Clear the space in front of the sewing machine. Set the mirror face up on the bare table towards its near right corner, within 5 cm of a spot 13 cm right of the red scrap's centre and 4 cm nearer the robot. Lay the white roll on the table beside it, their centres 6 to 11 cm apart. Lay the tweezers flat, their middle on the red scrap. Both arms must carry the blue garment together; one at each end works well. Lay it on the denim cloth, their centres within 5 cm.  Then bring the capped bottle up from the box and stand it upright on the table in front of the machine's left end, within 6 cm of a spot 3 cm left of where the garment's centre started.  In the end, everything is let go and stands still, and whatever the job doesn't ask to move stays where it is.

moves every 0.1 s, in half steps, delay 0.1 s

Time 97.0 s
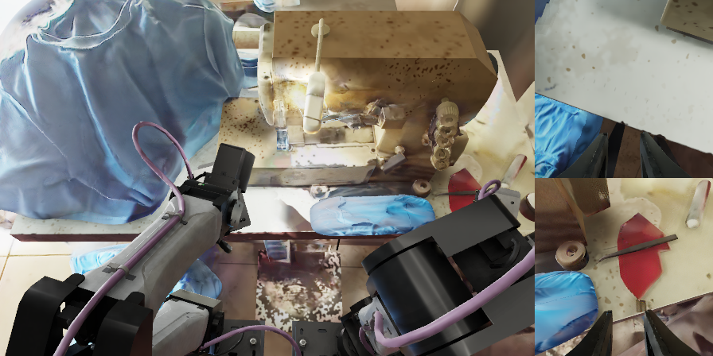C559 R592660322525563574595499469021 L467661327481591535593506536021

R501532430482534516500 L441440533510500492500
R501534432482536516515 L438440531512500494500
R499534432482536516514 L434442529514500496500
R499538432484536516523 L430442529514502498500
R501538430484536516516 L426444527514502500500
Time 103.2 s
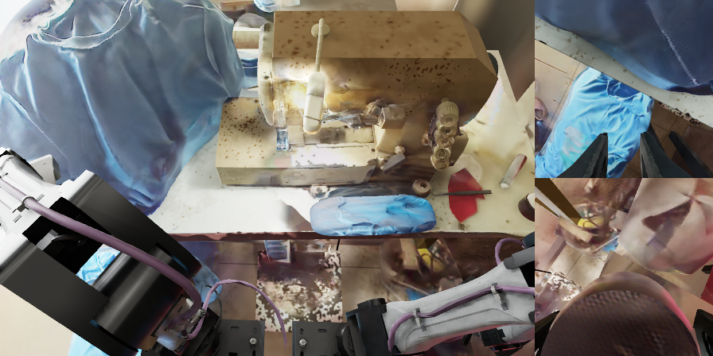C559 R608698290540587529555502417088 L408645320485594529588500547021

R494512502
R492512502
R492510502496500502460
R494506502498500502460
R496504500498502500474
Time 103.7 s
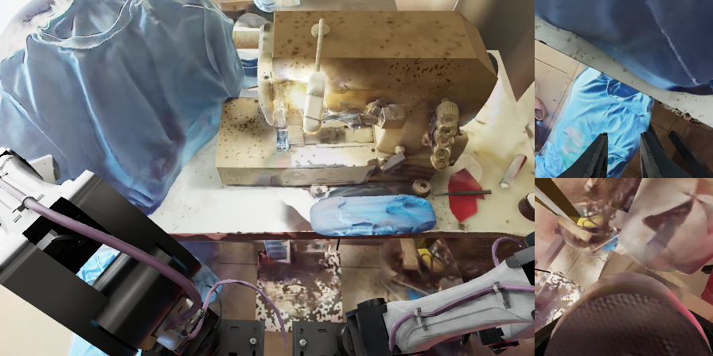C559 R607699291540587528556501417071 L408645320485594529588500547021

R496504498500502502474
R496504498500500502474
R496494498
R496484498
R496468498
R494454498
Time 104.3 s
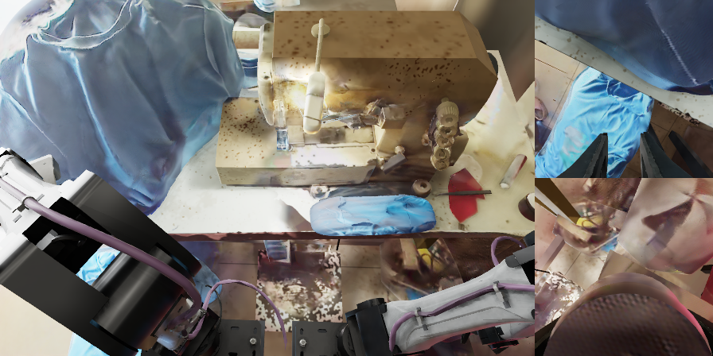C559 R607699291540587528555501417071 L408645320485594529588500547021

R498446500
R510440504502500494490
R524448506504498488490
R524458506504498488490
R524466508504498488490
